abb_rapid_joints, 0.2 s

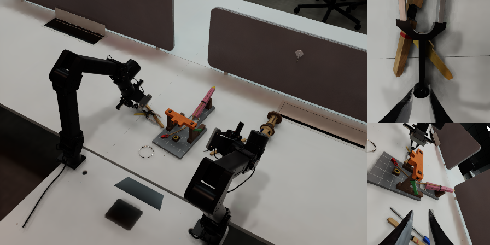R joints -5 66 31 -4 -62 -86, 277 -174 151, 41 85 -31, 70 -8 71, 21. L joints -5 99 62 -37 3 92, 356 265 22, 23 -9 -97, -97 11 -23, 23. Camera -491 -472 1125, 58 33 -74, 50 -86 0
T_ROB_R: MoveAbsJ [-5.2,65.9,30.9,-4.1,-62.1,-86.0], vmax, fine, tool0;
T_ROB_R: g_MoveTo 21.5;
T_ROB_L: MoveAbsJ [-4.5,98.9,62.0,-36.8,3.4,92.5], vmax, fine, tool0;
T_ROB_L: g_MoveTo 22.8;

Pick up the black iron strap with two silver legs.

T_ROB_R: g_MoveTo 21.7;
T_ROB_L: MoveAbsJ [-4.6,98.7,62.4,-37.4,3.3,92.5], vmax, fine, tool0;
T_ROB_L: g_MoveTo 0.0;
